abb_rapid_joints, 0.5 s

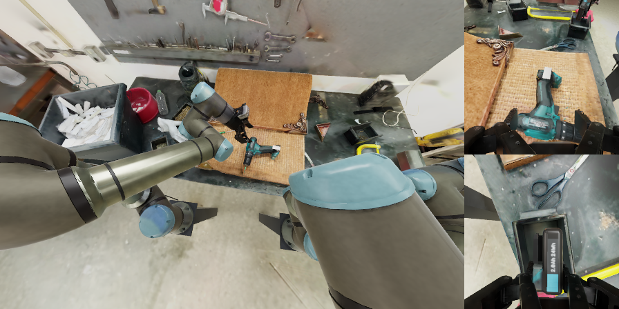R joints 18 -106 134 -117 -91 44, 225 -574 130, 0 1 -100, 91 -42 0, 38. L joints 51 -86 121 -152 -119 -137, 425 -37 200, -1 -62 -78, -100 -1 2, 80. Camera 84 -10 765, 37 9 -92, 11 -99 -5
T_ROB_R: MoveAbsJ [18.1,-106.3,133.6,-117.3,-90.6,43.5], vmax, fine, tool0;
T_ROB_R: g_MoveTo 38.3;
T_ROB_L: MoveAbsJ [50.9,-85.6,121.0,-152.3,-118.8,-136.9], vmax, fine, tool0;
T_ROB_L: g_MoveTo 79.9;

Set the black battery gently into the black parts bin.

T_ROB_R: MoveAbsJ [18.1,-100.0,138.1,-128.1,-90.7,33.1], vmax, fine, tool0;
T_ROB_R: g_MoveTo 0.0;
T_ROB_L: g_MoveTo 79.7;
